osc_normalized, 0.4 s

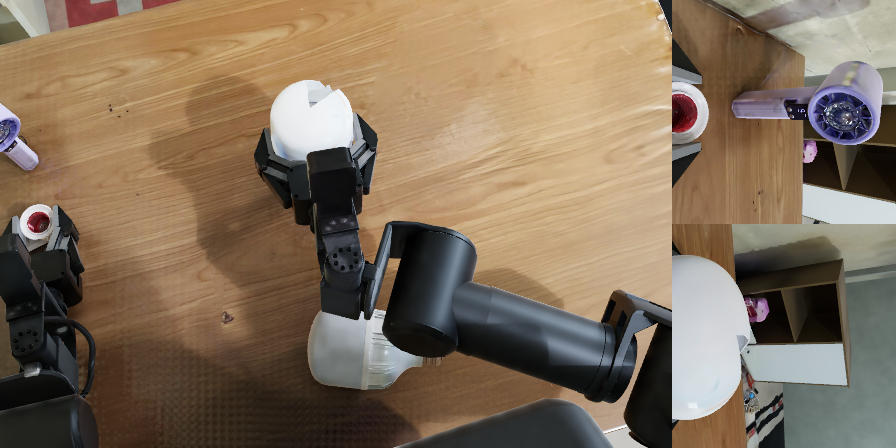R 490 -6 123, 95 -6 -29, -7 -100 -4, 96. L 482 345 40, 89 2 -46, 2 -100 -1, 44. Camera 144 57 1044, 23 -6 -97, -26 -96 0

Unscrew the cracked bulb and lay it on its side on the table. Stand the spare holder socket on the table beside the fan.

[0.000, 0.000, 0.000, 0.001, 0.001, 0.001, -0.04, -0.001, 0.001, -0.004, -0.002, -0.001, 0.010, -0.35]
